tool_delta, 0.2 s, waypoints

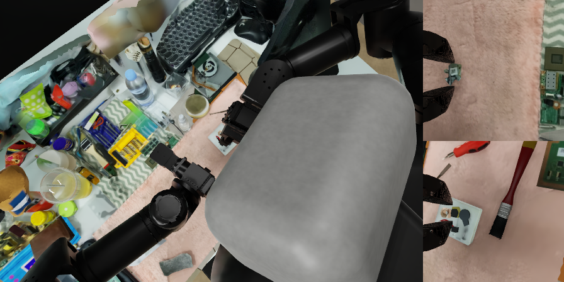R 46 848 215, -15 99 9, -45 1 -89, 25. L -37 865 52, 0 100 -1, 60 1 80, 37. Camera 886, 0 97 22, 100 0 0

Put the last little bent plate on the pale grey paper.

R495486451499500501545 L506438462499501499463
